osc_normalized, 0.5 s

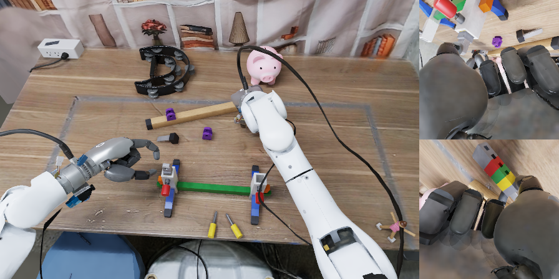R 647 -96 53, 0 -26 -97, -100 -3 0, 18, tips -35 -151 232, -35 -178 232, -9 -140 134, 11 -142 126, 27 -153 114. L 435 146 147, -2 -73 -68, 100 -2 0, 29, tips -40 150 227, -39 186 228, -13 148 138, 9 151 137, 24 157 119. Camera 111 -3 786, 53 2 -85, 3 -100 0

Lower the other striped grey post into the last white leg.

[-0.070, -0.016, 0.225, 0.206, 0.088, 0.056, 1.00, 0.000, 0.000, 0.000, 0.000, 0.000, 0.000, 0.000, 0.000, 0.000, 0.000, 0.000, 0.000, 0.000, 0.000, 0.000, -0.028, -0.009, 0.082, 0.139, -0.157, -0.113, 0.34, 0.000, 0.000, 0.000, 0.000, 0.000, 0.000, 0.000, 0.000, 0.000, 0.000, 0.000, 0.000, 0.000, 0.000, 0.000]
